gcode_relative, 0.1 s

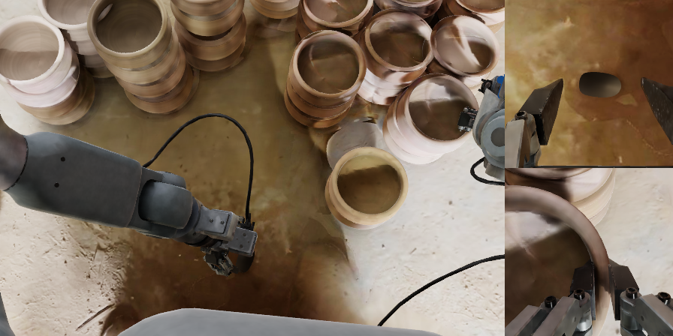R 550 -353 180, 47 -11 -88, -18 -98 3, 12. L 272 52 77, -7 -43 -90, -99 16 0, 66. Camera 100 20 1197, 29 3 -96, 10 -100 0

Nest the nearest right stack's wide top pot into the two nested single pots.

T1 G91 G1 X0.9 Y0.3 Z3.9 A0.0 B0.0 C0.0 S0.0
T2 G91 G1 X0.4 Y0.0 Z0.0 A0.0 B0.0 C0.0 S66.7
